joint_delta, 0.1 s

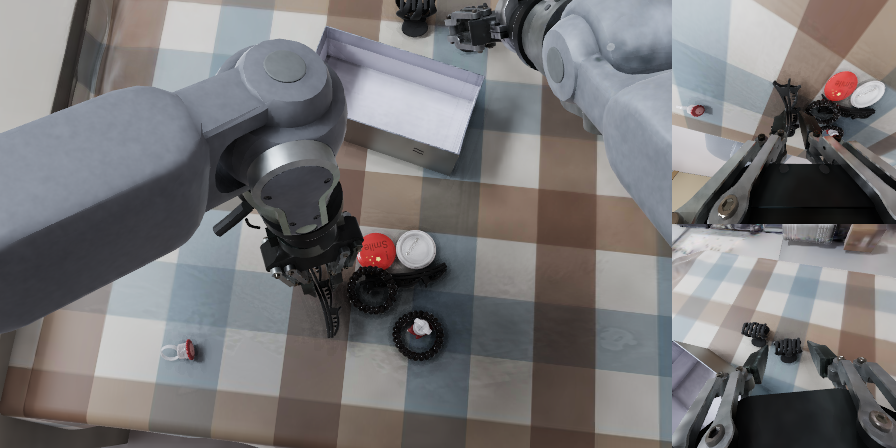R joints -17 69 -36 41 55 -22 -1, 686 -144 62, 57 23 -79, 38 -92 0, 59. L joints 23 -79 42 -62 -138 20 -75, 360 -6 37, -22 -10 -97, 42 -91 0, 18. Camera 247 -39 745, 25 4 -97, 11 -99 -1

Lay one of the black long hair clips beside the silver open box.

R494473509561508477520500 L477515524467467479494486
